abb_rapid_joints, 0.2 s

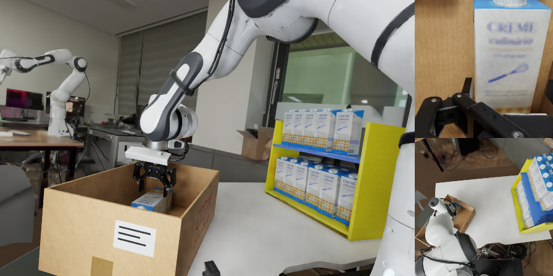R joints 27 44 3 -101 -11 150 64, 590 324 87, 10 -2 -99, 46 89 2, 87. Camera -176 382 359, 96 -29 -7, -28 -95 12
MoveAbsJ [26.8,44.4,2.9,-101.2,-10.8,150.3,64.2], vmax, fine, tool0;
g_MoveTo 87.3;

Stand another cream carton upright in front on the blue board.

MoveAbsJ [28.4,44.0,2.5,-102.0,-11.1,149.1,65.7], vmax, fine, tool0;
g_MoveTo 87.4;
